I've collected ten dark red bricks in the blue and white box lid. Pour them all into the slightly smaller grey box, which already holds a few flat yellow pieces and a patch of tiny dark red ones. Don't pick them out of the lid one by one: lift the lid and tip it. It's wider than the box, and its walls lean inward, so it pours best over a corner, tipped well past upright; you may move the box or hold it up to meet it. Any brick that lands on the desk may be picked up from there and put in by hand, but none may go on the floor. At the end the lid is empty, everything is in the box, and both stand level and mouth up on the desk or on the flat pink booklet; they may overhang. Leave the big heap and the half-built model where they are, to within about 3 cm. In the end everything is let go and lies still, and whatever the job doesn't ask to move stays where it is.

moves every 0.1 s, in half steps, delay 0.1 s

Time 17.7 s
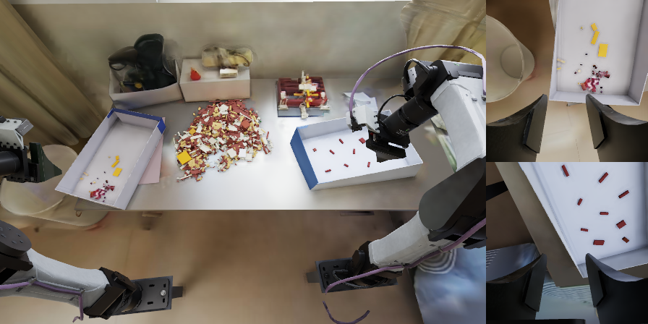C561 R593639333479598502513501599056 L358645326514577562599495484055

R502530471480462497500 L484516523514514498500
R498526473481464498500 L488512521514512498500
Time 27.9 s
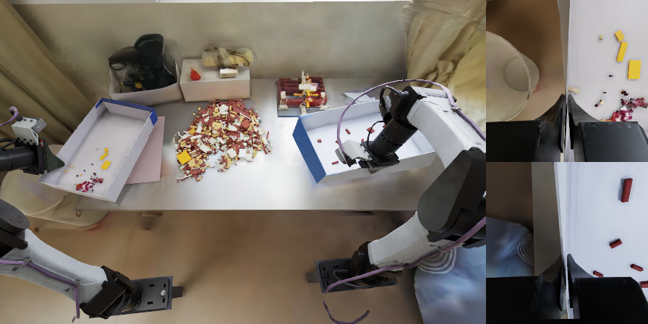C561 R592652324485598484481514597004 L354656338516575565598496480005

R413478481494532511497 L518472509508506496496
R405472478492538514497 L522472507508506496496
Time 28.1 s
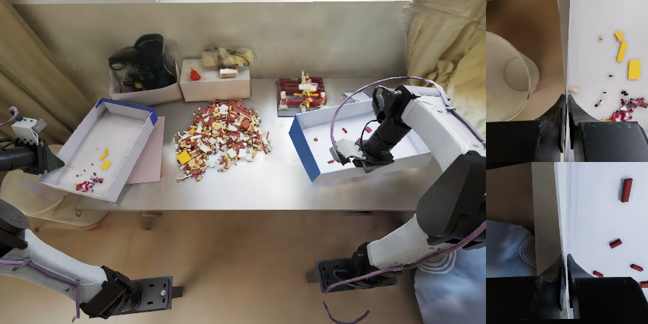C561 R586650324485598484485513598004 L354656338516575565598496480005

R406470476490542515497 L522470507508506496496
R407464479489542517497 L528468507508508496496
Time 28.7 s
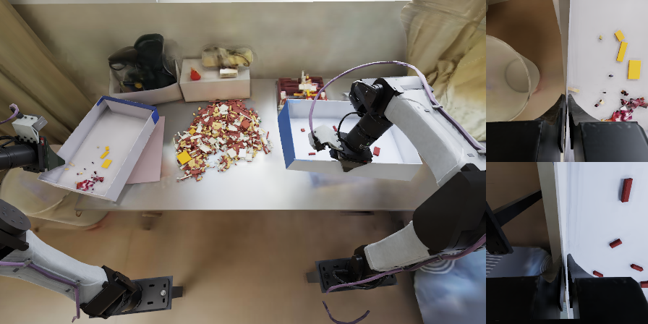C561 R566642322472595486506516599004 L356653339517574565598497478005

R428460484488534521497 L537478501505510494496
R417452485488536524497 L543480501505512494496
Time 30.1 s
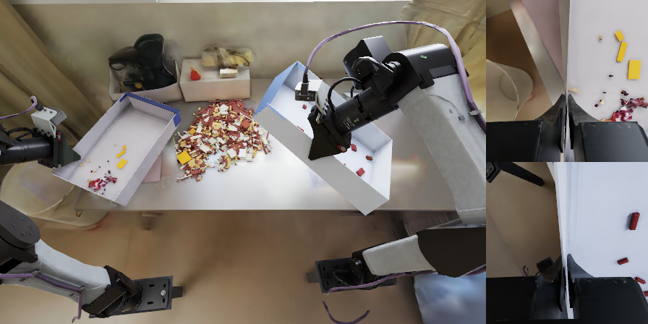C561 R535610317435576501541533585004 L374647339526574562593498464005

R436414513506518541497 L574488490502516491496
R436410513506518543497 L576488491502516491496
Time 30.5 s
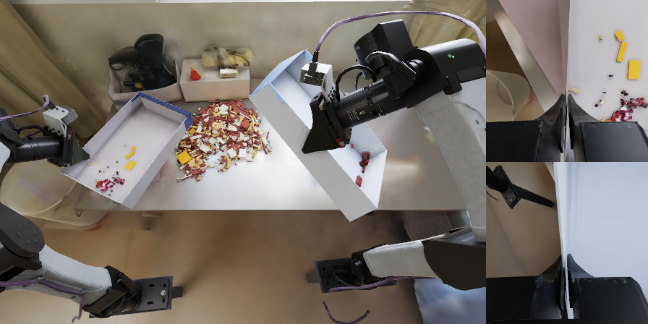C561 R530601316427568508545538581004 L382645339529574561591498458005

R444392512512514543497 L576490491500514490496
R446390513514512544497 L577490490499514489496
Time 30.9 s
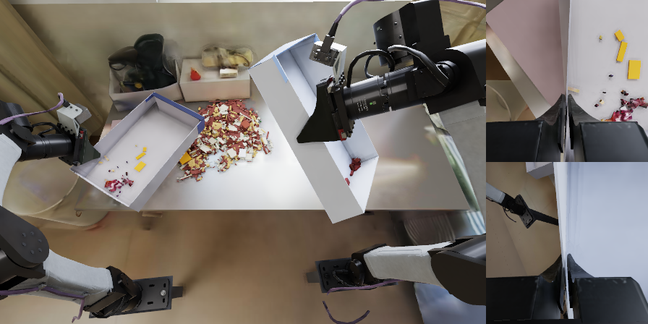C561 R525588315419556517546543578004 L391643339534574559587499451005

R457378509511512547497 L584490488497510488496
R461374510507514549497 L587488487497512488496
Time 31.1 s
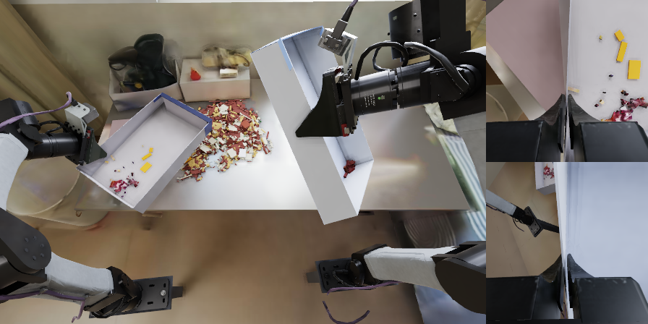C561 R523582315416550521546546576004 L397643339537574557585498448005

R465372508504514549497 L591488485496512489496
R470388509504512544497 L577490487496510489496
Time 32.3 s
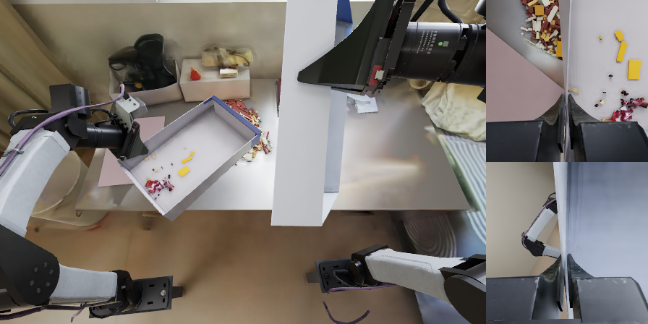C561 R519549315410516541537579549004 L431637337551573545571493430005

R486406604499546543497 L571460498498510496496
R482418619498550542497 L564460500498510496496
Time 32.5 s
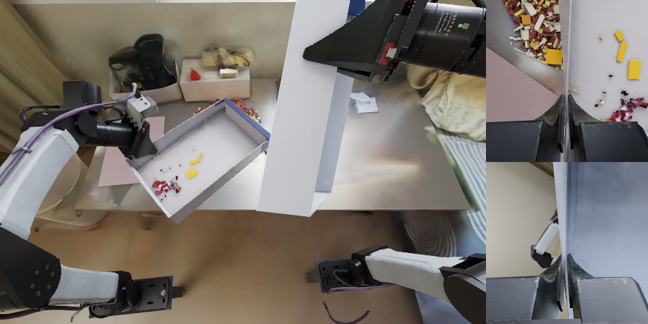C561 R520543318414511550535583544004 L438635337554573542568492427005

R479426626502552540497 L558464498497510495496
R482424629504556539497 L552468498495510496496
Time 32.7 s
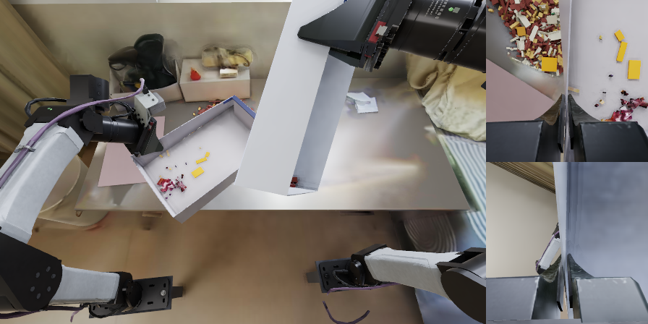C561 R519541325419509558535587536004 L443631337556572541565493424005

R486424630512558540497 L547476499492508497496
R489424629515558542497 L544482499491508495496
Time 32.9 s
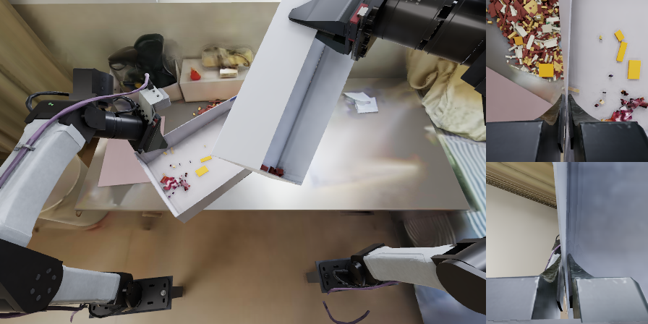C561 R516539334429507570535590527004 L448627337558571540561494421005

R494428626518558545497 L538488500490508497496
R496428624522558546497 L534490499490508497496
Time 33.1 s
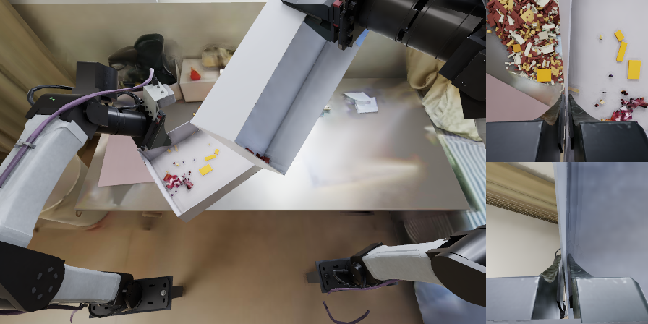C561 R516539339435505576535591524004 L451625337559571538560494420005

R504436613525556548497 L528490500490506497496
R511448606527554550497 L526492500490506497496
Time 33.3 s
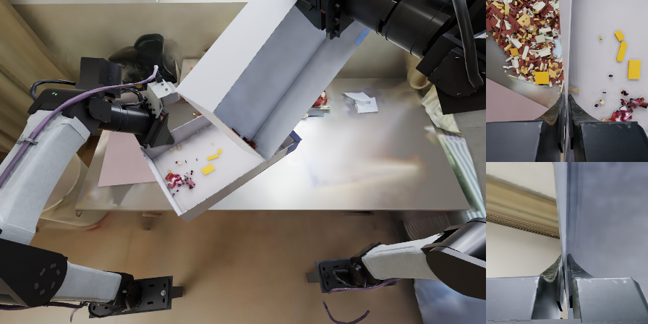C561 R515536348448498585531592521004 L453623337560571536557493418005

R529470576527542552497 L521496499490504497496
R545476546533532555497 L518500499490504497496
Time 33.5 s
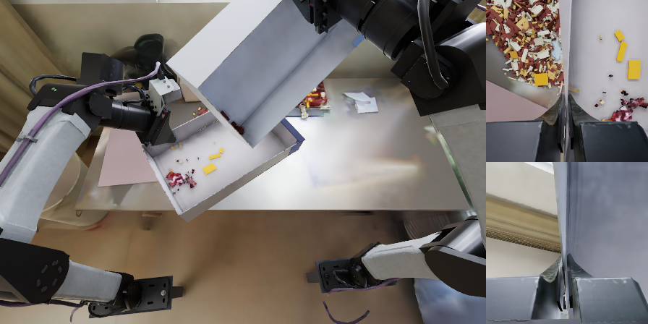C561 R516540355458495591529594519004 L455621337560572535556493418005

R565476505538518558497 L516502500491504498496
R581448470549510564497 L514502501492504497496
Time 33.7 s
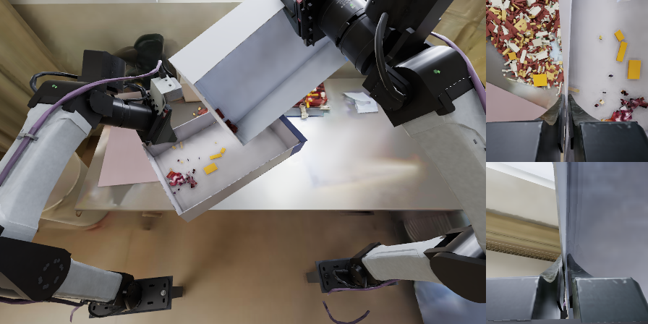C561 R516548358462496592527595515004 L455621337560572534556493417005

R578416460552506560497 L513506503492504497496
R573418453555502559497 L512504504495504496496
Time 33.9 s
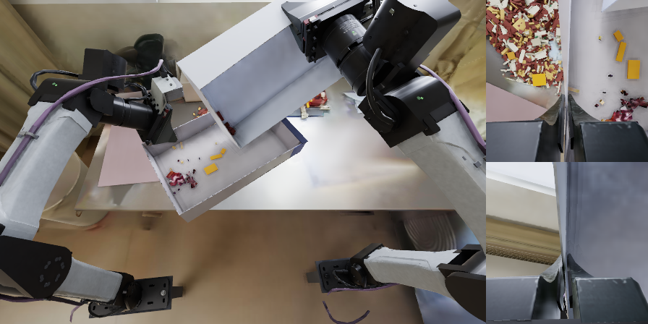C561 R524551356467487594517597519004 L455621337560573533556492417005

R566440453555498556497 L512504504495504496496
R555460460545496549497 L512506504495504496496
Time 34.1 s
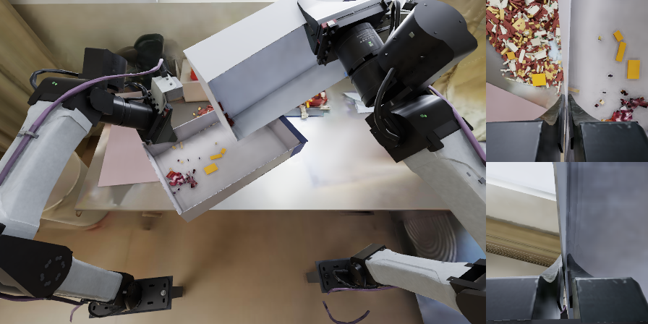C561 R528550354470479593511596525004 L455620337560573533556492417005

R553464456547492547497 L512506504495502496496
R552464447549488547497 L513504506497504495496
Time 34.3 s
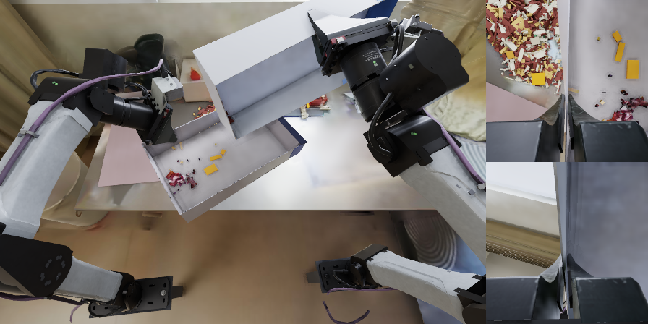C561 R532553353473473593503596529004 L455621336560573533556491417005

R559472439551486548497 L512502507498504496496
R557472435552486547497 L513502506498504493496
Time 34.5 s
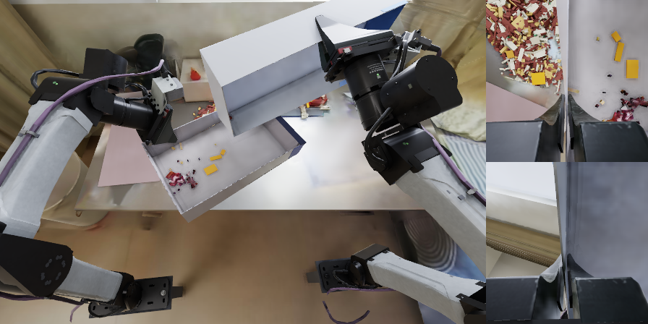C561 R537557351476465590494593535004 L455621336560573532556491418005

R540460443547488537497 L513502506499504494496
R535460441547488535497 L515500507499504494496
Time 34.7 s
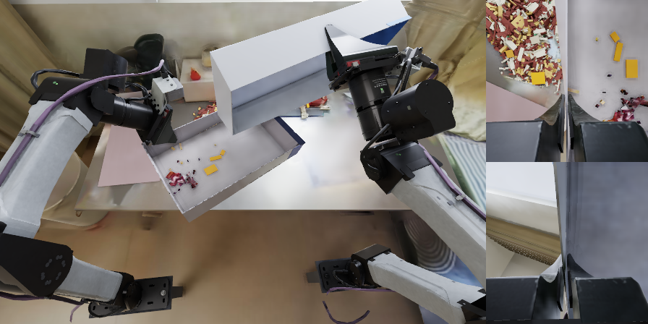C561 R540558350478460589489591539004 L455621336559574532556491418005

R535460441545488533497 L515500507499504494496
R537468440543488532497 L515500507499504494496
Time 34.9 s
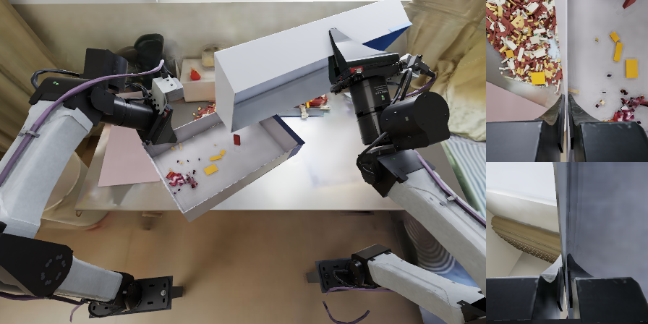C561 R542559348479455587484589543004 L455621336560574532556491417005

R532464444540488527497 L512500507498504493496
R526462444538488526497 L512500507498504493496
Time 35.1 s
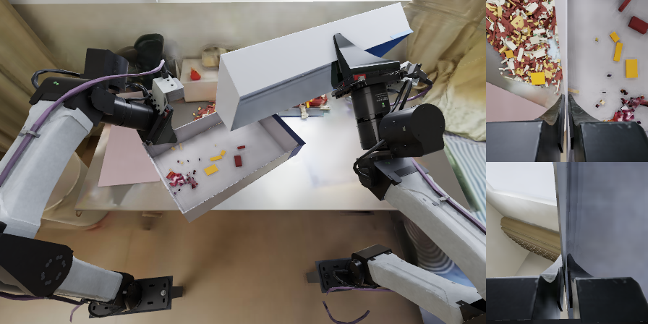C561 R544561347480450585480586546004 L455621336560574532556491417005

R524464447537490524497 L512502507498504493496
R523472452534490522497 L512504504497502495496
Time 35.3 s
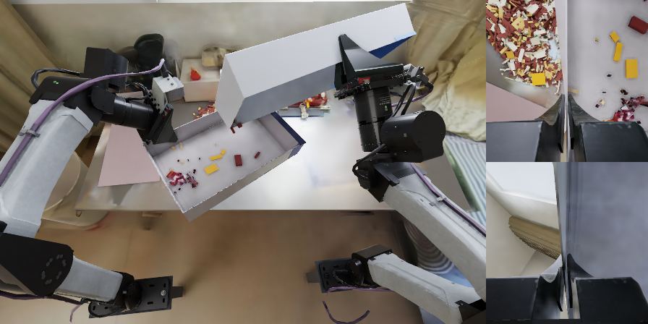C561 R545560346481446582476584549004 L456621337560573532556491417005

R522480456531492519497 L510504503497502495496
R520484462528492517497 L510504503497502495496
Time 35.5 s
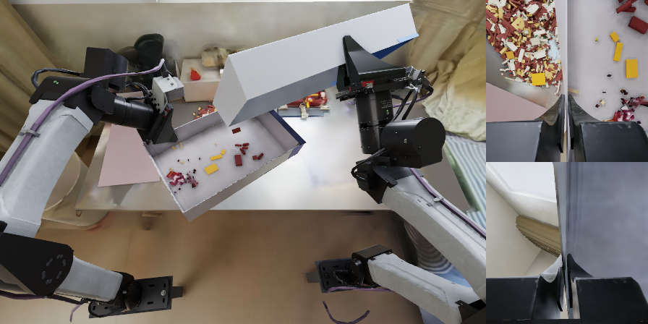C561 R546559344482442580473581552004 L456621337560573532555491417005

R516490467526492516497 L510504503497502495496
R515494468525492517497 L510504503497502495496
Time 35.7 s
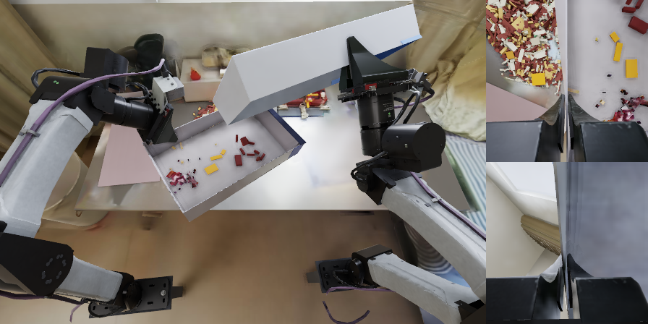C561 R548559343483440578471579555004 L456621337560573532555491417005

R512494472522492515497 L509504505497502495496
R511492473518492512497 L509502505498502496496
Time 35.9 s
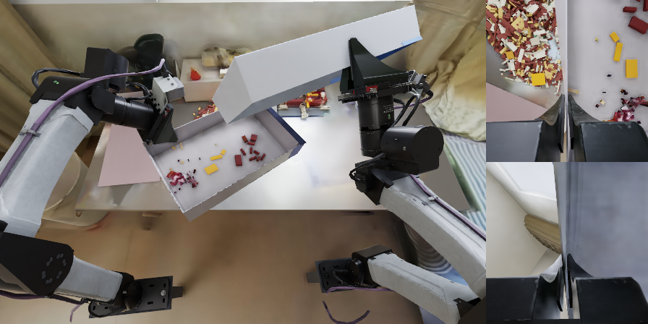C561 R548559342484438577470577556004 L456621337560573532555491417005

R510486475518494509497 L508500503
R510488475518494509497 L507496501
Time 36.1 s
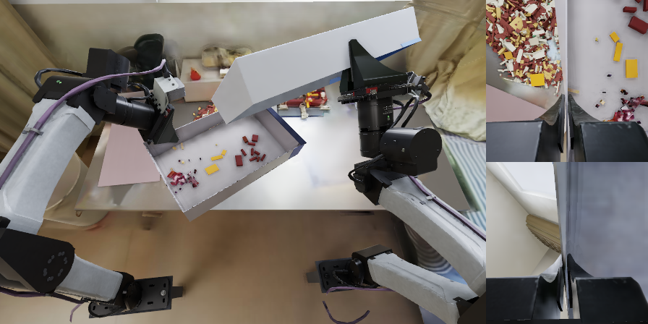C561 R548559342484437576469576556004 L456621337560573531555490417005

R507490478517494508497 L506496502
R507490478517494508497 L506496502
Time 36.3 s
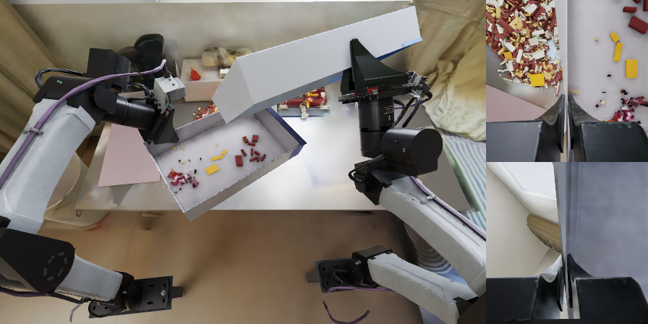C561 R548559342484437576469576557004 L456622337560573531555490417005

R506492479514494508497 L506496502
R506492479514494508497 L506496502
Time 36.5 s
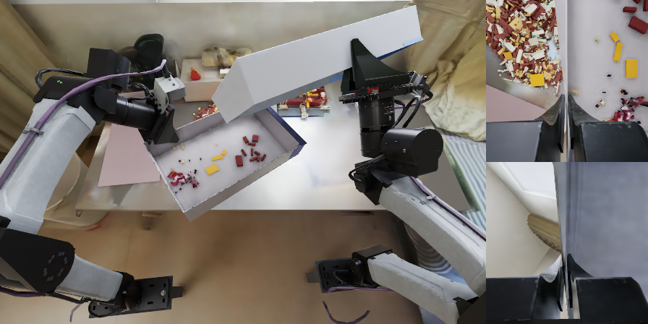C561 R549559342484436576468576557004 L456622337560573531555490417005

R506494479514494508497 L506496502
R506494479514494508497 L506496502
R506494479514496508497 L503498502
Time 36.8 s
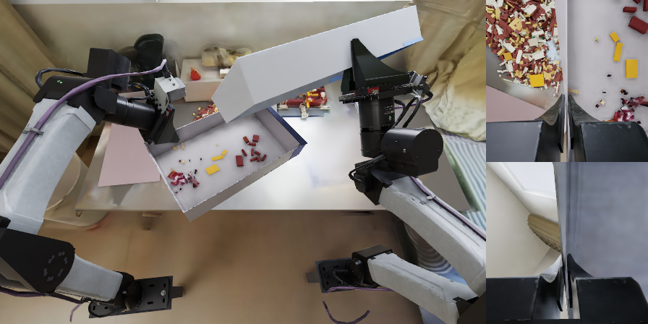C561 R549559342484436576468576557004 L457621337561573531555490417005

R506494479514496508497
R506494479514496508497
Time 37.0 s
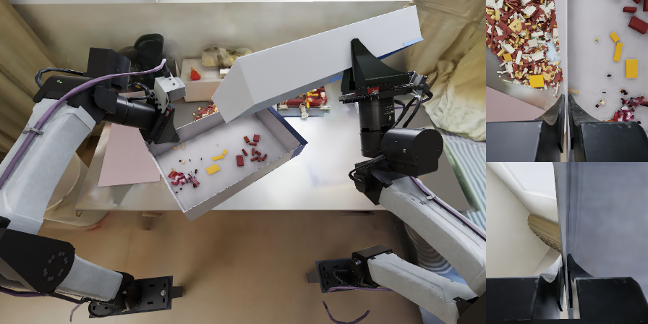C561 R549559342484436576468576557004 L457621337561573531554490417005

R506494479514496508497
R506494479514496508497
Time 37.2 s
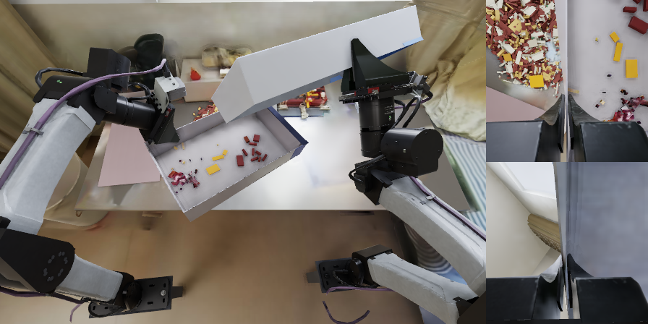C561 R549559341484436575468576557004 L457621337561573531554490417005

R506490479514496508497
R506484479515496507497
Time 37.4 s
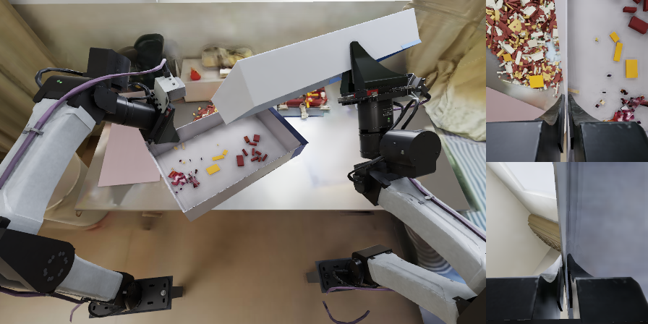C561 R549561342484436576467576557004 L457621337561573531554489417005

R507478478515498507497
R507478478515498504497
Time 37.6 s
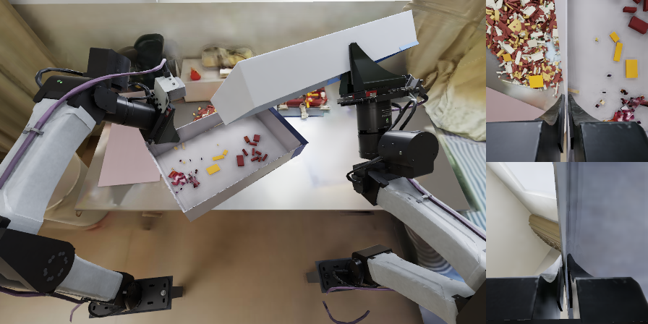C561 R549560341484436575466575557004 L457621337561573531554489417005

R506480479515498504497
R505482481512498504497
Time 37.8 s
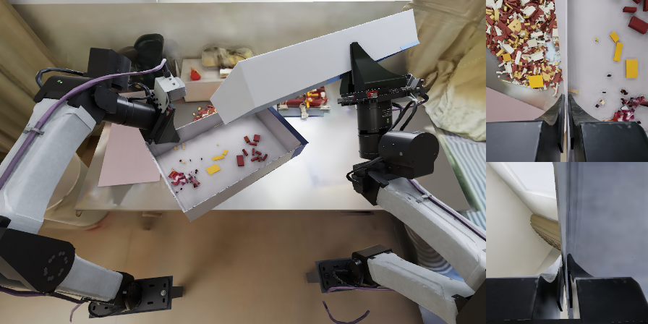C561 R549560341484435575466574557004 L457621337561573531554489417005

R505484484512498504497
R505484484510500503497
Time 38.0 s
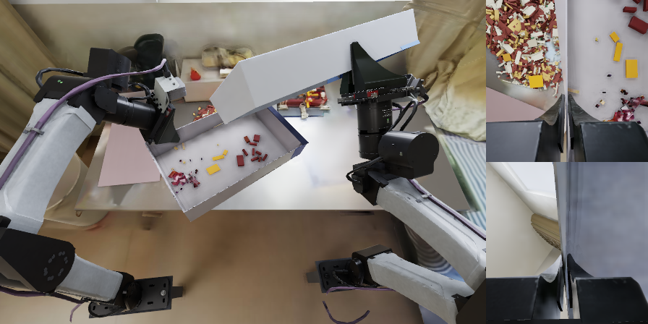C561 R549560341484435574466574558004 L457621337561573531554489417005

R505484484512500502497
R505480484510498500497 L496502502
R505476484508498496497 L492504501
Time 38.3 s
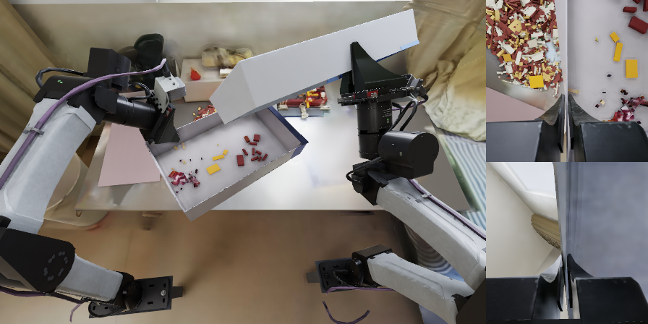C561 R549560341484435574465574557004 L457621337562572531554489417005

R507464485504496488497 L477512500
R507452488501494480497 L466520498
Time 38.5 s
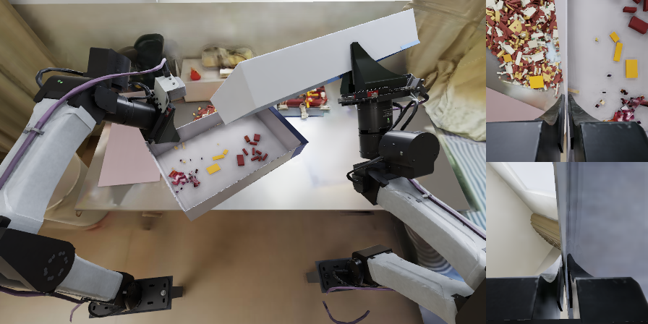C561 R549561342483437576467576556004 L457621337562572531554489417005

R505430484500490472497 L440532498500498500496
R499414482497486465497 L423542495499498502496
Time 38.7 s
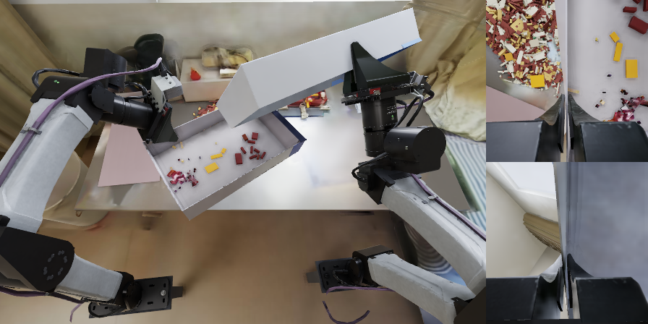C561 R550560343480440577470579554004 L454622338562572532556488418005

R493432479500486472497 L438534491
R487452487494486469497 L439526490503500502496
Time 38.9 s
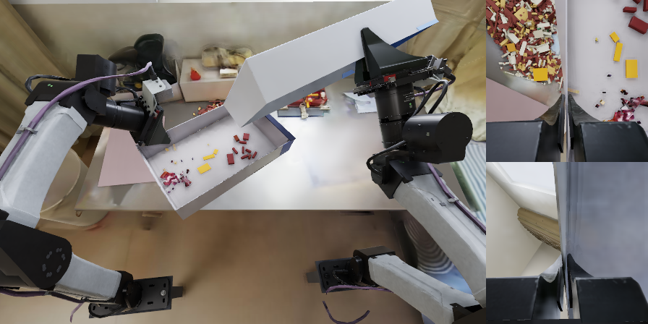C561 R552553343474442577475581553004 L448625338561572533558487420005

R484468495489486468497 L436526487504500501496
R490464497489488466497 L428530484502498501496
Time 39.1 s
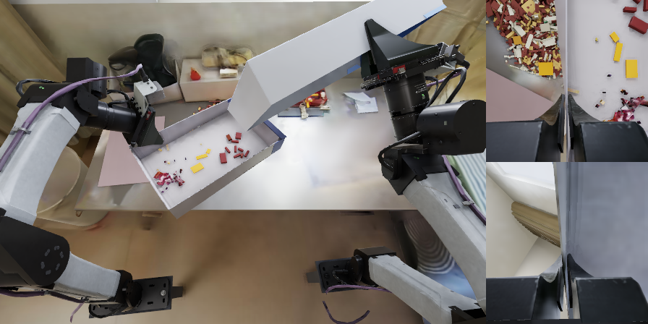C561 R551551343468446578478584549004 L443627338560572534560488421005

R491462495492490465497 L416526487503494502496
R491472498493490464497 L417524485503494502496
